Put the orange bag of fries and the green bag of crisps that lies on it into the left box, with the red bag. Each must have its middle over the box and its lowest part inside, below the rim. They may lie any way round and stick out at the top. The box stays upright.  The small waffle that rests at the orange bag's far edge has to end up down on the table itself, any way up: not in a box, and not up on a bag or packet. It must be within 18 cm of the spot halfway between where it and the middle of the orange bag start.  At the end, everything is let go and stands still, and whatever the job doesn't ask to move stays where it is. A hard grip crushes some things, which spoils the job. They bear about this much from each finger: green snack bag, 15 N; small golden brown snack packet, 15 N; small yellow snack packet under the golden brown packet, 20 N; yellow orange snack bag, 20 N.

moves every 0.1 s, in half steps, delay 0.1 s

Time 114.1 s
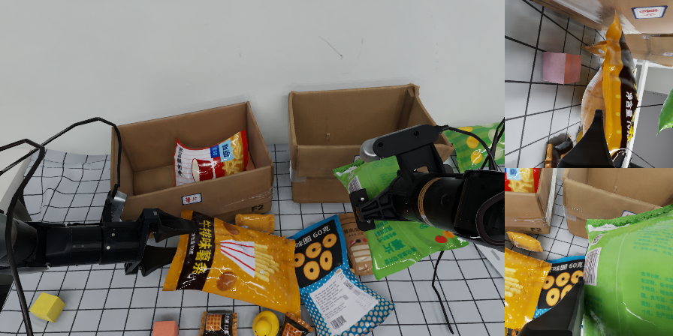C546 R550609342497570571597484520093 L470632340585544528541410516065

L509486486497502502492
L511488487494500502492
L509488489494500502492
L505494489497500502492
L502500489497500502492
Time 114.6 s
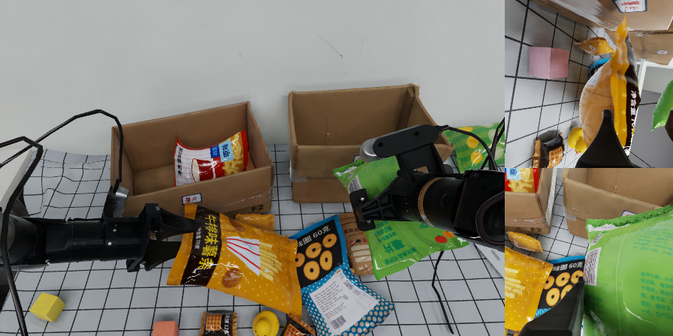C546 R550609342497570571597484520093 L472628339586544528541410516051

L500504490497500502492
L500506490497500502492
L500506490497500502492
L500506490497500502492
L500504493497500502492
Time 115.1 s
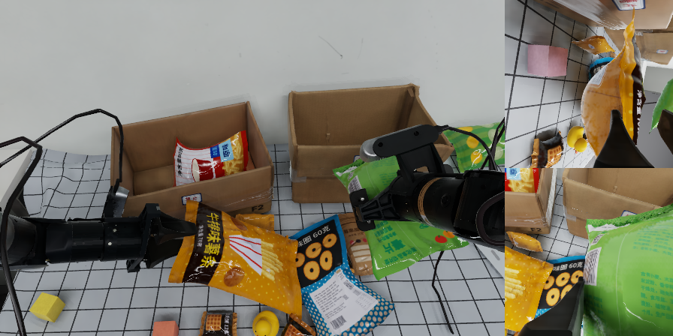C546 R550609342497570571597484520093 L472628339585544528541410516036

L499502496497502502492
L500502497498502501492
L500500500500500500492
L498500501501500502492
L498500501501500502492
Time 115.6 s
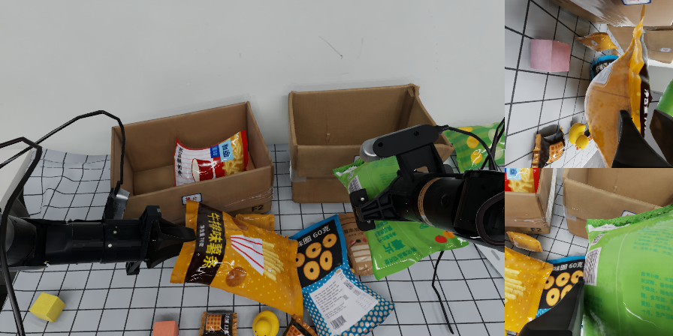C546 R550609342497570571597484520093 L472629338585545527542411518021

L500500503500500500492
L500500500500500500493
L500498500500500500494
L500500500500500500495
hold
